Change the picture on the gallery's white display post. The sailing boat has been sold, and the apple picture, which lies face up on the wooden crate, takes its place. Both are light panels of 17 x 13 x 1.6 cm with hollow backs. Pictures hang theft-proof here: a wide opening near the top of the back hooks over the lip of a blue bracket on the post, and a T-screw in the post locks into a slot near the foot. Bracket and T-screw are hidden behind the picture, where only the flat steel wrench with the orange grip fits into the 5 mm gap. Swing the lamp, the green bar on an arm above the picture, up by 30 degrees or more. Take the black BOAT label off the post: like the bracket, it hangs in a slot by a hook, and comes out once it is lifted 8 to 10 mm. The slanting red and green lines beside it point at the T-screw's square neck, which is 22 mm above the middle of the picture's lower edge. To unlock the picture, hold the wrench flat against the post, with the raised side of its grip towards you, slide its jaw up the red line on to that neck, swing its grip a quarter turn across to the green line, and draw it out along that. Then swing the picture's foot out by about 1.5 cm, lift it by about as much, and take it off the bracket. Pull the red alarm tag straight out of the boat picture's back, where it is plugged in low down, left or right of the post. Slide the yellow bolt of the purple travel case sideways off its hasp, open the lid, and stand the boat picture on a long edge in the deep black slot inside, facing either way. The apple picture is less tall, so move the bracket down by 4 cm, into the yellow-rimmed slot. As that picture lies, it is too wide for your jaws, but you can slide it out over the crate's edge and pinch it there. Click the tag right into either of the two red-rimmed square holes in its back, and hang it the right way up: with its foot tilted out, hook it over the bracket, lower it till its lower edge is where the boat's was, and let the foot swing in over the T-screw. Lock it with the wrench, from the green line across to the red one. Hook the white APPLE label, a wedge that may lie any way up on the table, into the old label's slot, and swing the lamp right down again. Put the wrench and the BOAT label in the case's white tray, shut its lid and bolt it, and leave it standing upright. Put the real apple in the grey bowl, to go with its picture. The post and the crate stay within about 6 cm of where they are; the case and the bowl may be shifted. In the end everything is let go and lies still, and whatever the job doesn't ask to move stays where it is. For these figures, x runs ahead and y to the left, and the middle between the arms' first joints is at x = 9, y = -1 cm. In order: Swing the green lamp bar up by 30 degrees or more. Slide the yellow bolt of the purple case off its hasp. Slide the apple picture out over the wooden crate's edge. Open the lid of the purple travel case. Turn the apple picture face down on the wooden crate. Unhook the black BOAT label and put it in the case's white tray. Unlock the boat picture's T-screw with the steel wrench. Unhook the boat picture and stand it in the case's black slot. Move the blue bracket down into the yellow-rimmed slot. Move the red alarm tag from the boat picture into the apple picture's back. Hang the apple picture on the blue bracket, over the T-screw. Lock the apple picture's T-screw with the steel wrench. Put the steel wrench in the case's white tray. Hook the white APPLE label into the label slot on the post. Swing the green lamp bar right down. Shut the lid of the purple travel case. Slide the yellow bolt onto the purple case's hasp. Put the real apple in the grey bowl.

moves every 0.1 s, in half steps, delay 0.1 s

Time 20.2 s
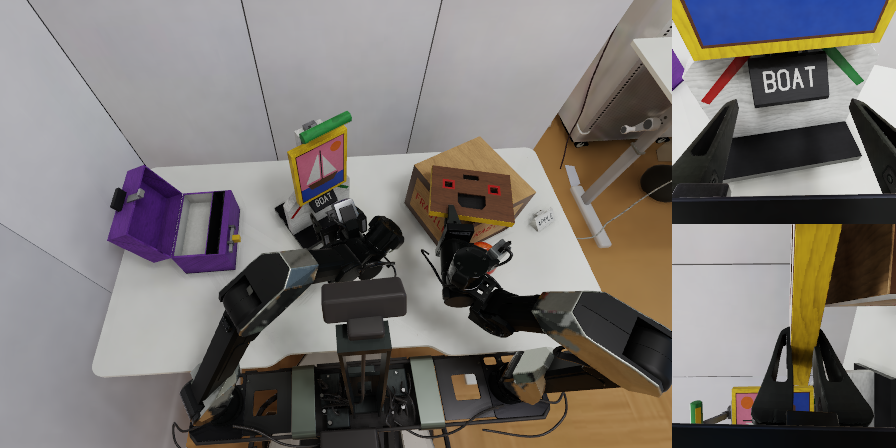C559 R556657354508504600500600496016 L491677368457522587589500545088

L483498534502478501500
L479506539500478503500
L485506531499486502500
L491504523
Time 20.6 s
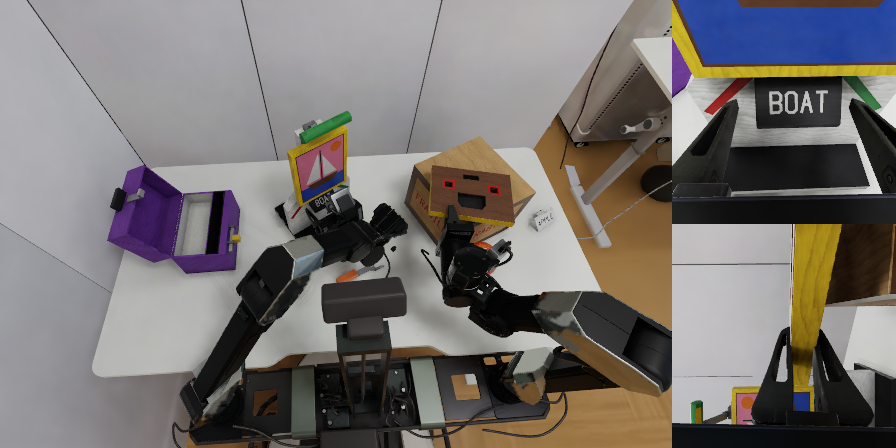C559 R556657354508504600500600496016 L488678374445522581583500556088

L497502510
hold
hold
hold
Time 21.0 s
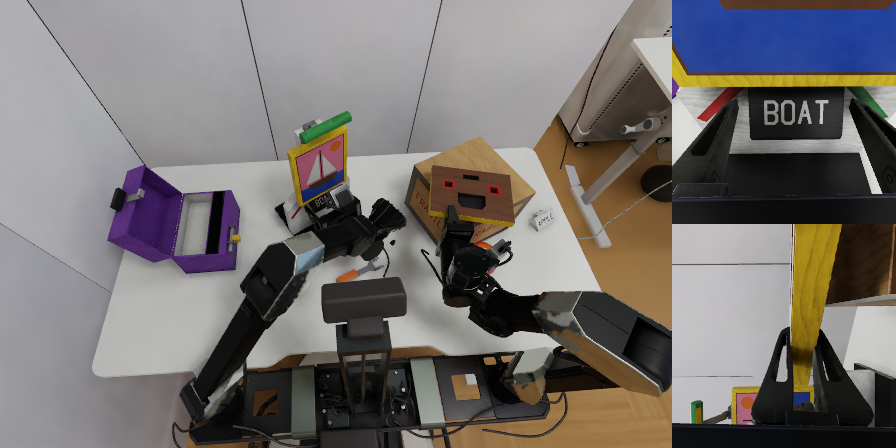C559 R556657354508504600500600496016 L487678376445522580582500557088

L500500500500502500460
L498500499500502500460
L498500499501500498460
L500500500500500500460
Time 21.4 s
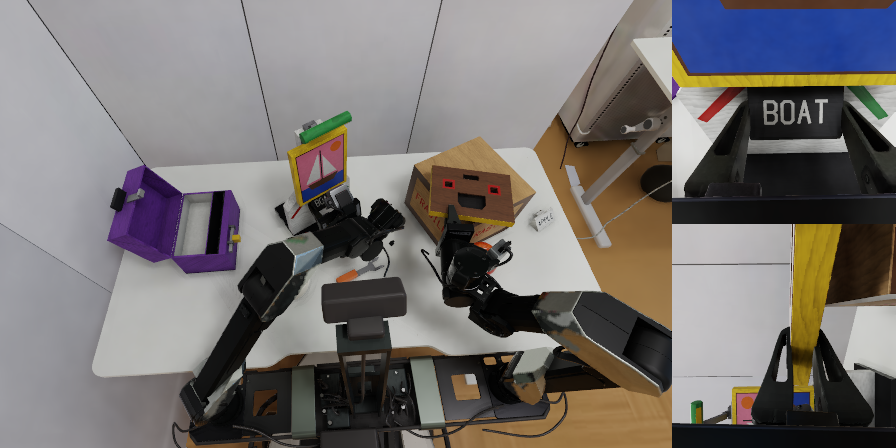C559 R556657354508504600500600496016 L487678375446522581583499556066

L500500500499500502460
L500498500500500500460
hold
hold
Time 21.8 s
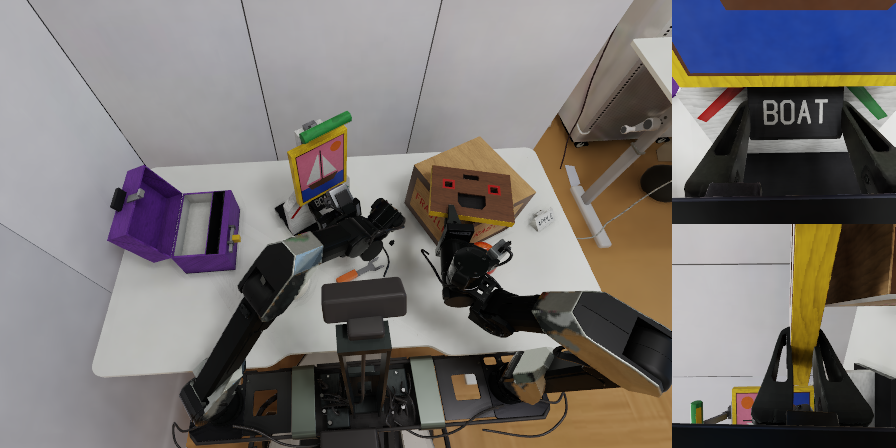C559 R556657354508504600500600496016 L487678375446522581583500556066

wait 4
L504494498
L506486495
L505480496
L502476497
L502472497
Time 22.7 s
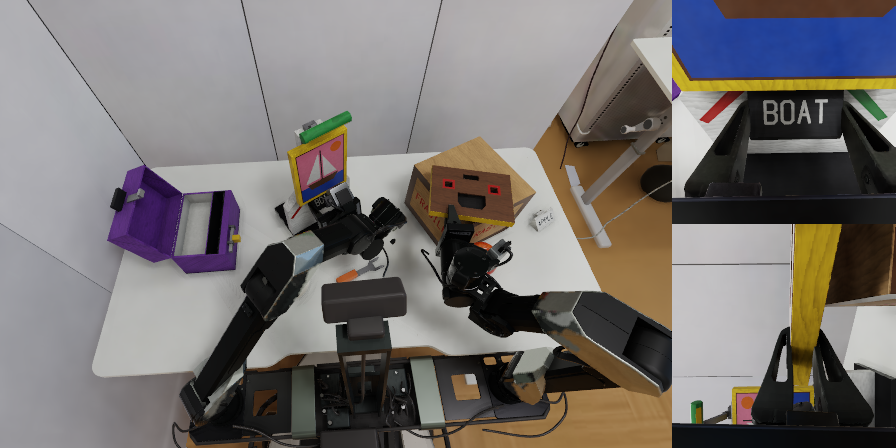C559 R556657354508504600500600496016 L487676375445523580583501556066

L502472497
L502480497
L503480500
L503488495506500499490
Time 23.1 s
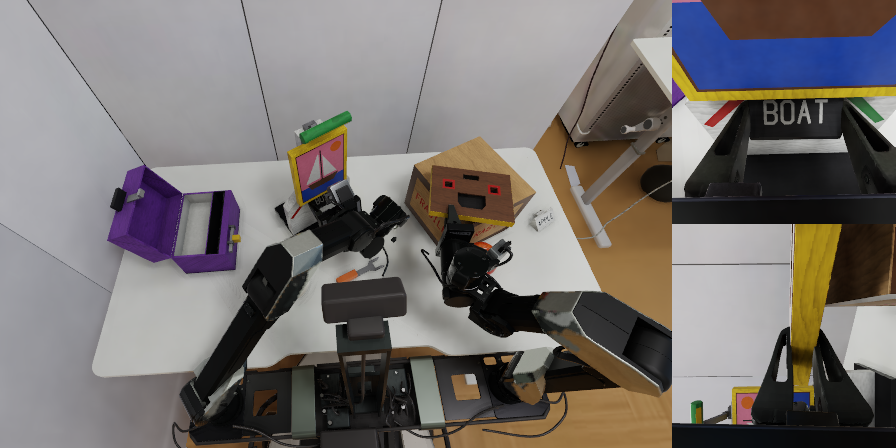C559 R556657354508504600500600496016 L487676375445524580583503556066

L506494492506500499490
L510494485
L514494480
L517494476502506501490
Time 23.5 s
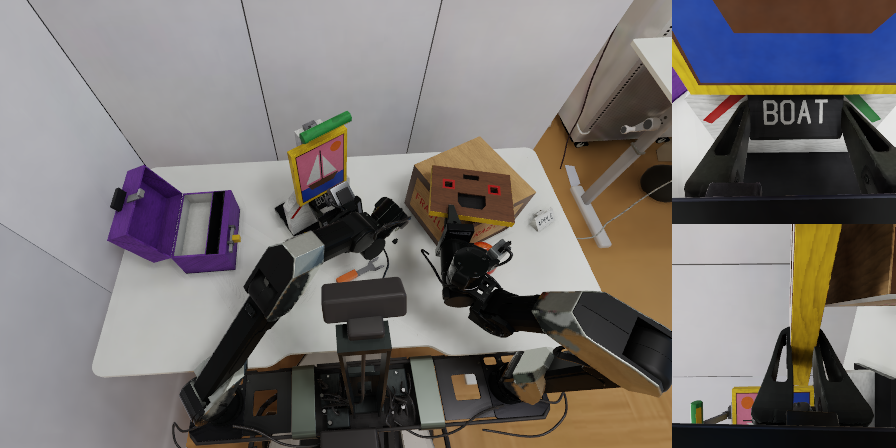C559 R556657354508504600500600496016 L488675374445523580582500557066

L520498475500510500490
L520502475501516498490
L518504478500520500490
L507502483501512498490
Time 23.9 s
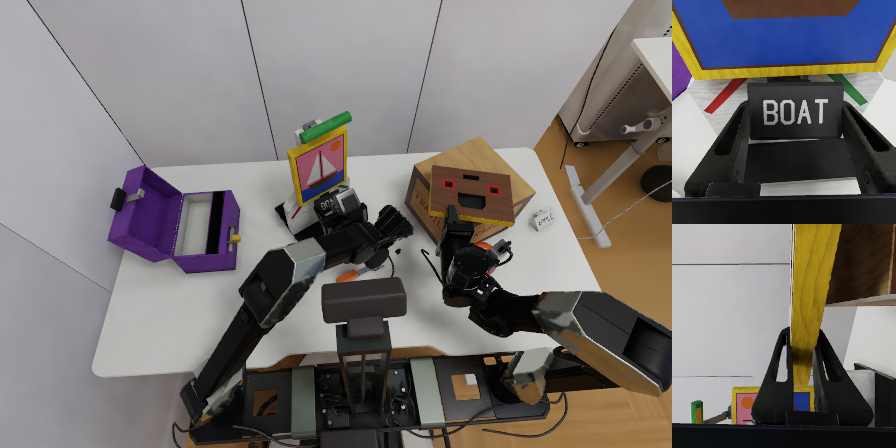C559 R556657354508504600500600496016 L492675370452522585587501549066

L501500488
R498510503 L503500495
R495520507 L504502498
R494530508 L504502498
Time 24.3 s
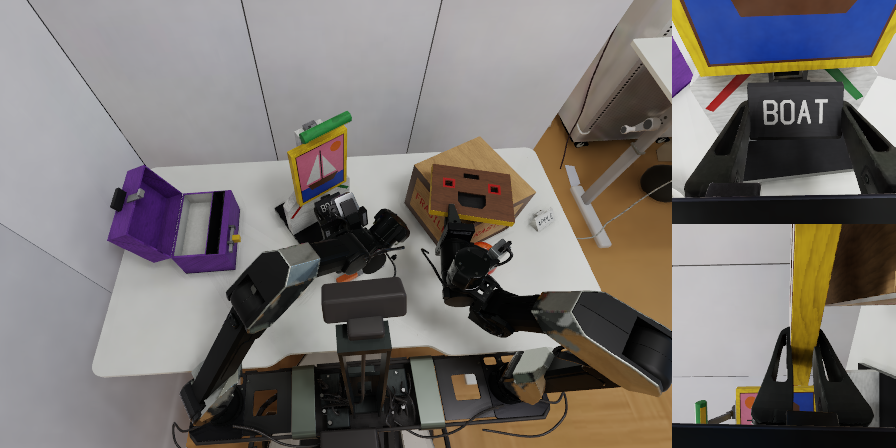C559 R556657355508502600497600498016 L492675369453521586588499548066

R498528506 L502502497
R499524504 L502502497
R499520504
R499522504
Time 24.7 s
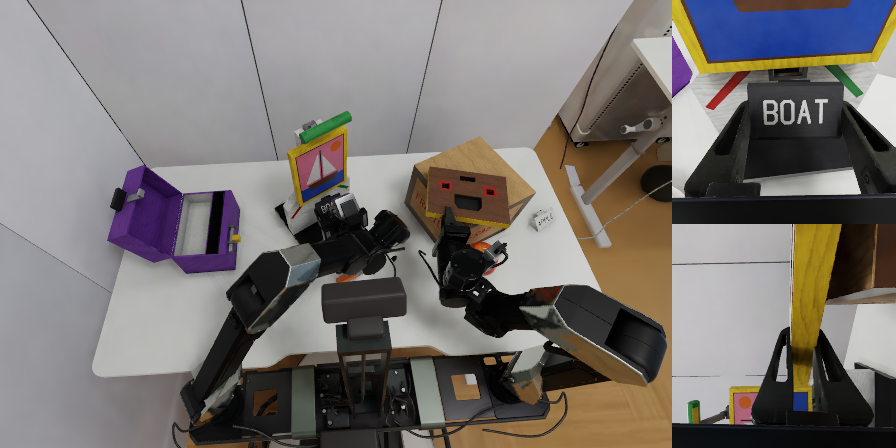C559 R555660355507503600498600497016 L492675369454522586588500547066

R499526504
R500526503
R502520501
R503514502
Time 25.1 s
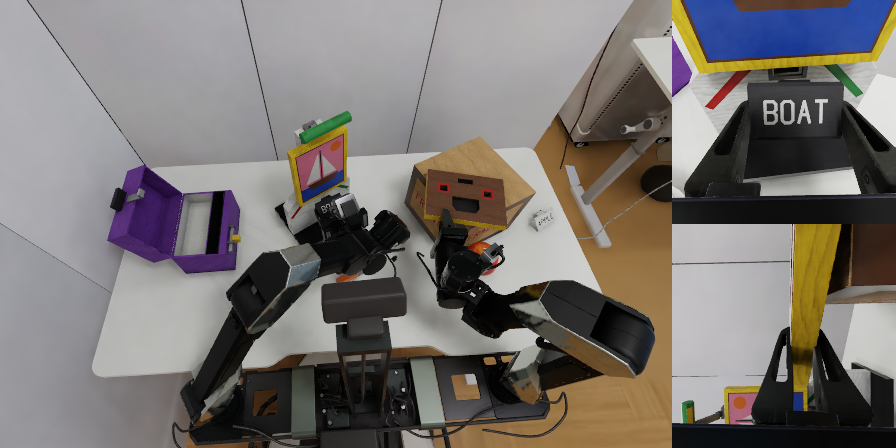C559 R555663356507503600499600497016 L492675369454521586588500547066

R502508501
R502506501
R502506501
R502508501
R502506501
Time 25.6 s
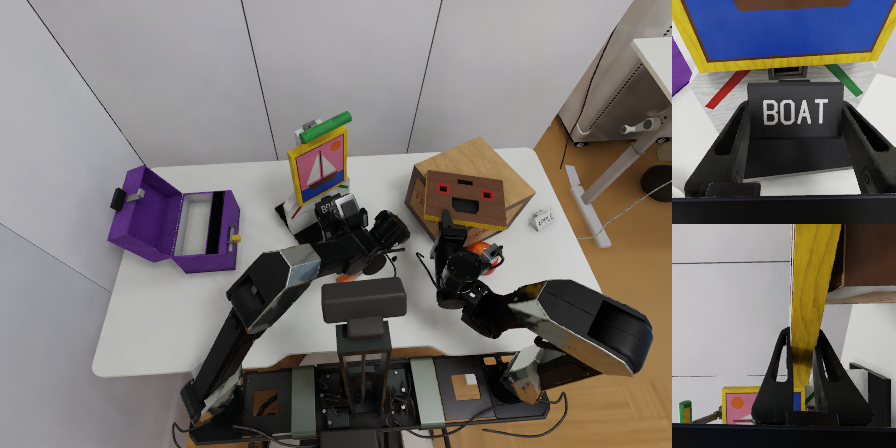C559 R555663356507503600498600497016 L492675369454521586588500547066

R502506501
R502504501
R502504501
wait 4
R500502500500498500525 L467490464487516511490
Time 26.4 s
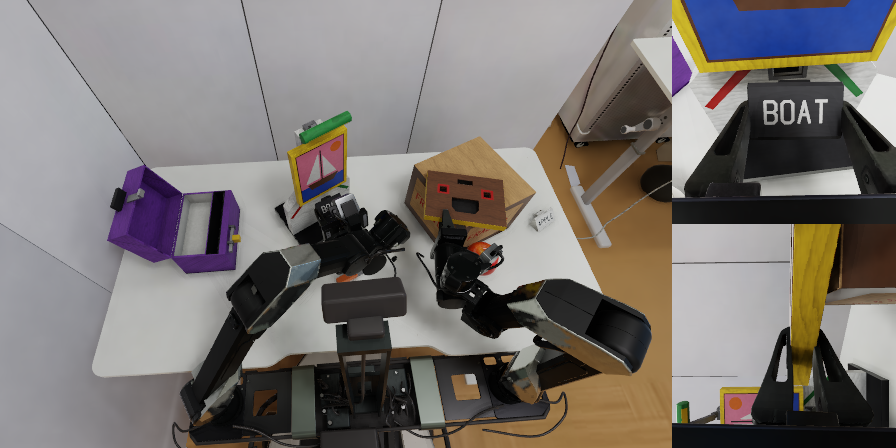C559 R555664356507503600499600497016 L492675369454521586588500547066

R500502500500498500525 L434480428477530523490
R500500500500500500520 L405464405473534525490
R498496499 L401462405473536525490
R498494499 L391474429468538531490
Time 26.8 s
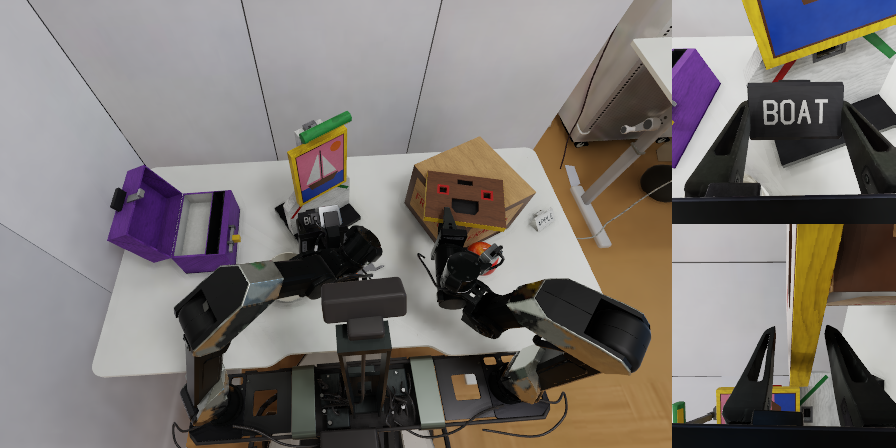C559 R556665356507504600500600496040 L478672354469532590594525523066

R498496499 L380478448465540532490
R496496468 L368484489465538532490
R494494437 L365488514465538532490
R453512439490478493500 L363492540466534530490
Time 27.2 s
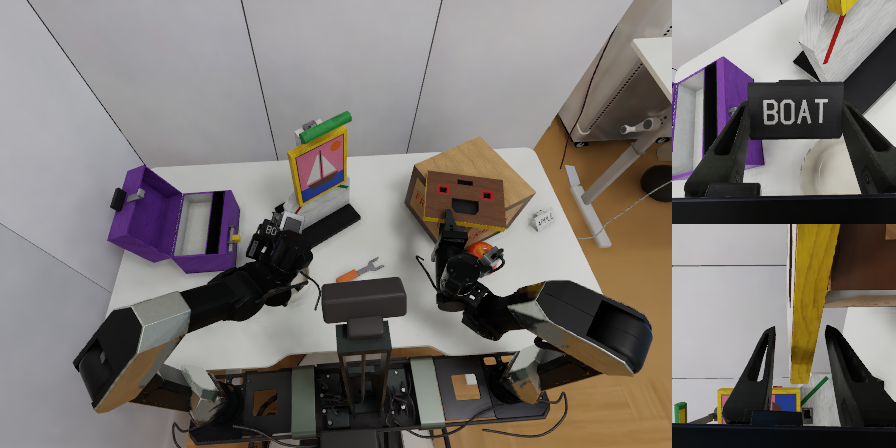C559 R556665351510504599500600496040 L458669349490551586585549480066

R415528461479460485500 L364496553468530531490
R406552487466454478500 L363492562468530531490
R407566503457454477500 L364494560467530533490
R425576498450458477500 L361496560467530533490
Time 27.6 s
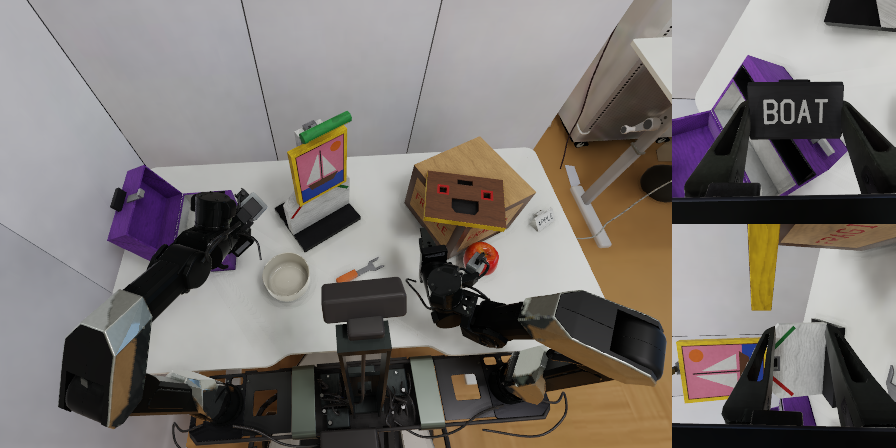C559 R539675346481527594518595476040 L434670359499569572559559445066

R441580490446464479500 L365498561465532532490
R461574472441470483500 L365500561465532532490
R471566462438476487500 L368502561465532532490
R470552452437480489500 L414512542480518518490
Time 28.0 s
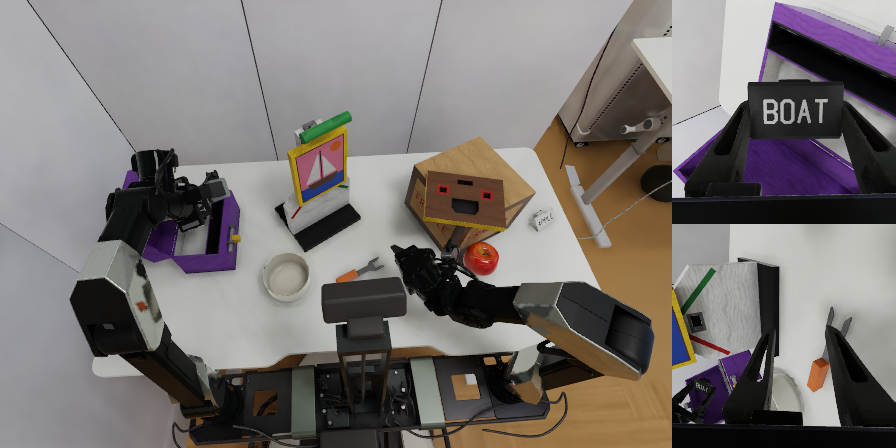C559 R529691340466565568538576447040 L411670369497585553527552419066

R466546448434482490500 L457522523493506507490
R428524463447486492500 L485516504
R392506482461492492500 L494502498
R398500508453492493500 L494498498
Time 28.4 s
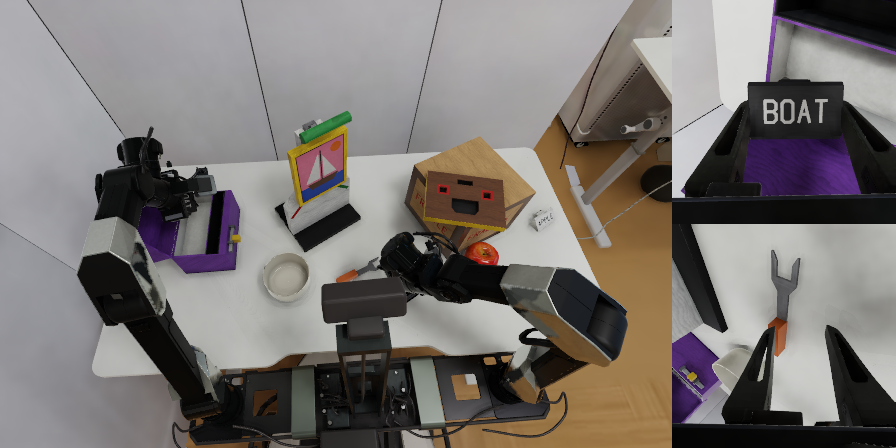C559 R517694332464586536546550427040 L406673372496587550523549416066

R428506525435492491500 L494498498
R478502548429502496500 L496498499
R504496552426508504500
R512508545446512503500
